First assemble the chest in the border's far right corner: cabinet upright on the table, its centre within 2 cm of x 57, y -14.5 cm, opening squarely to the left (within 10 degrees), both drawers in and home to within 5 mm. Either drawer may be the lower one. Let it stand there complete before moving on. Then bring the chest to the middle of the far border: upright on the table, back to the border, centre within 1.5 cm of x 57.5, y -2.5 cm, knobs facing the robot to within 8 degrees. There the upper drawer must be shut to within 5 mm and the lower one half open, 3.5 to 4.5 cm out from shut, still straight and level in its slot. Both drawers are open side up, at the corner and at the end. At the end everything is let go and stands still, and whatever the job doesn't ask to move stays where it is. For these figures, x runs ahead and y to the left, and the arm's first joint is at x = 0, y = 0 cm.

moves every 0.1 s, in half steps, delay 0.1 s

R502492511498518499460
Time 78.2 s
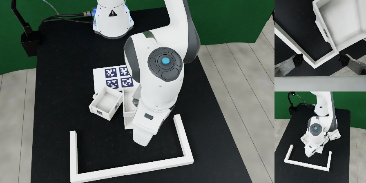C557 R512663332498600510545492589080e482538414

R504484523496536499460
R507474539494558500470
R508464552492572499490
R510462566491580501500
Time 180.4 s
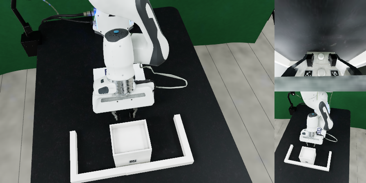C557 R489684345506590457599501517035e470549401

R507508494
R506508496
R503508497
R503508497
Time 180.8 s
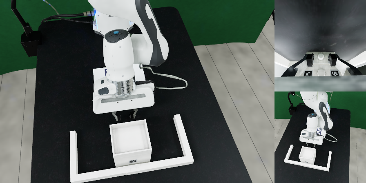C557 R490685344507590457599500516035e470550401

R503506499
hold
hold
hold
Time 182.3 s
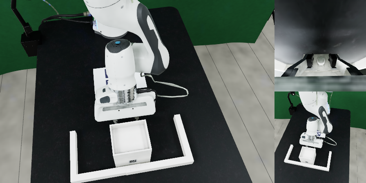C557 R491690339507590456599500515035e471555396

R503508480
R503506482e518502498
R502506488e515500499
R502506494
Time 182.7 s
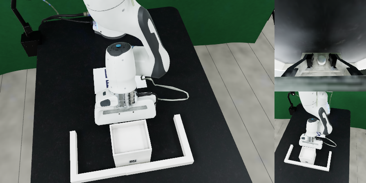C557 R491691336506589455599501515035e472556395

R503506499
R504504501
R502504501
hold
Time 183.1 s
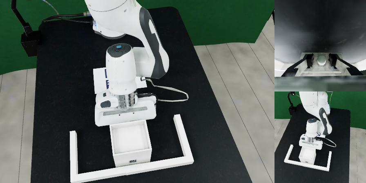C557 R491691336506590456599501516035e473557395

hold
hold
hold
hold
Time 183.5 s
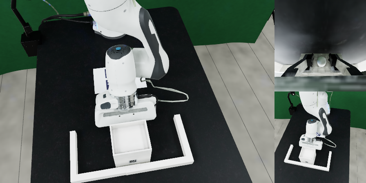C557 R491692336507590457599500516035e473556395

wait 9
R500500504
R500500504
R499500504
hold
hold
hold
hold
hold
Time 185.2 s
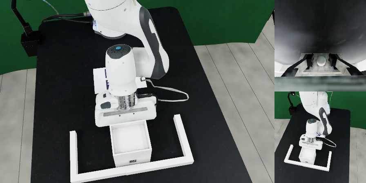C557 R491691336507590457599500516035e473556396

R500500500500500500495
R500500500500500500495
R500502500500500500495
R500502500500500500495
R500502500500500500495
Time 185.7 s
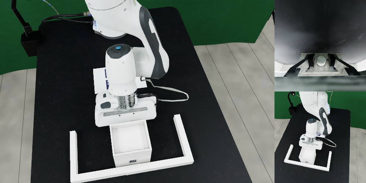C557 R491691336507590457599500516028e473556396

R500502500500500500495
R500500500500500500495
R500500500500500500495
R500500500500500500495
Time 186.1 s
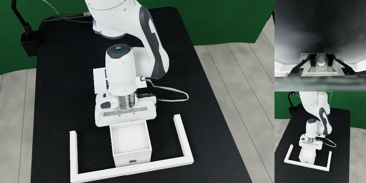C557 R491691336507590457599500516021e473556396

R500500500500500500495
R500500500500500500495
R500500500500500500495
R500500500500500500495
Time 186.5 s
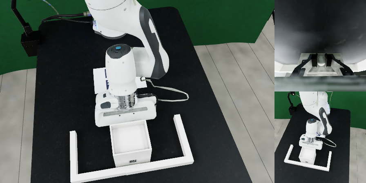C557 R491691336507590457599500516018e473556396

R500500500500500500495
R500500500500500500508
hold
hold
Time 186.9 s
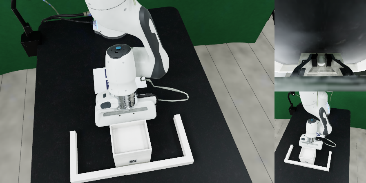C557 R491691336507590457599500516018e473556396

hold
R498500510502500501500
R497500520504500500500
R494500528508500501500
R493500536510500502500
R493500530508500501500
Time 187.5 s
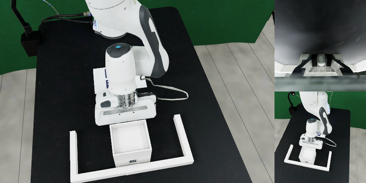C557 R491691338507591459599500517018e473555396

R493500530508502501500
R495500526508502501500
R495500526508502501500
R495500526508502501500
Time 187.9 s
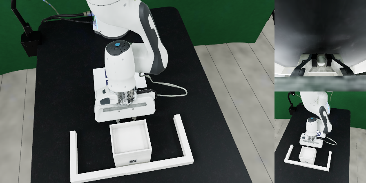C557 R490691341507592462599500517018e474554397

R495500526508502501500
R495500526507502503500e517484513
R495498519507502503500e517486513
R497498514506502502500
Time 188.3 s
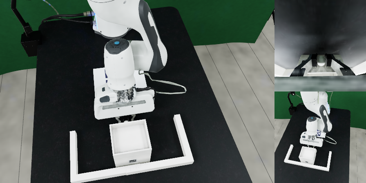C557 R490692344506593465599500516018e474552398

R500498511
R500498506
hold
hold
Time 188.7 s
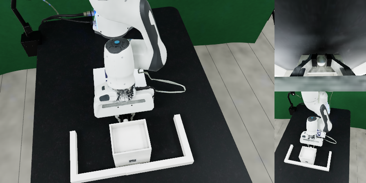C557 R489692345506594466599500516018e475552399

hold
hold
hold
hold
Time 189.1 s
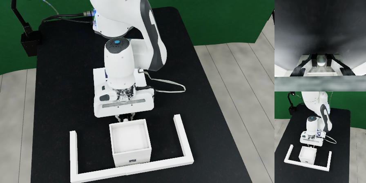C557 R489691346505594466599500516018e475551399

hold
hold
hold
R501500498500500500540
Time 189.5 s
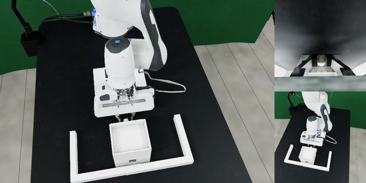C557 R490691346505594466599500516018e475551399

R501500498500500500540
R501500498500498500540
R500502500500498500520
R500502500500498500507
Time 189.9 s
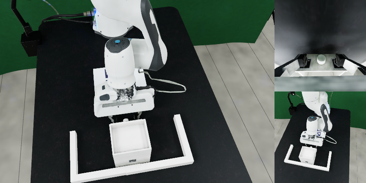C557 R489691345505594466599500515071e475551400

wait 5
R500494513
R497486525
R496462533
R495436537
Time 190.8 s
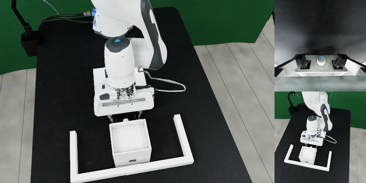C557 R489691348505594467599500516071e476549401

R495406530
R497386526
R495378524
R495378524
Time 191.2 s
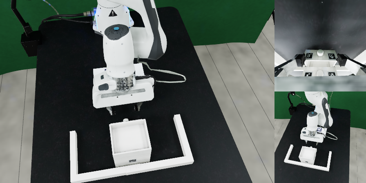C557 R489679350505594466598501518071e476540411

R496394522
R496412522
R500442517
R503468514
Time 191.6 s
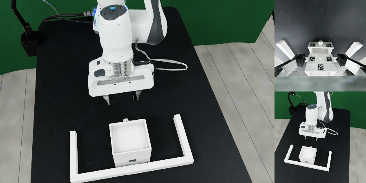C557 R488666352506594466598500518071e476531424

R504484508
R502494505
R504496501
R503496499
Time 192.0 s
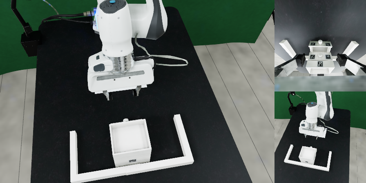C557 R488664353505594467598501517071e477529428

R503496499
R503496499
R503496499
hold
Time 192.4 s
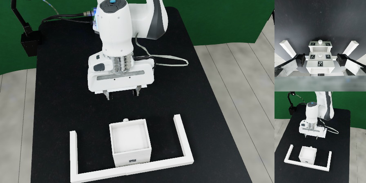C557 R488664353505594466599500517071e477529428

hold
hold
hold
hold
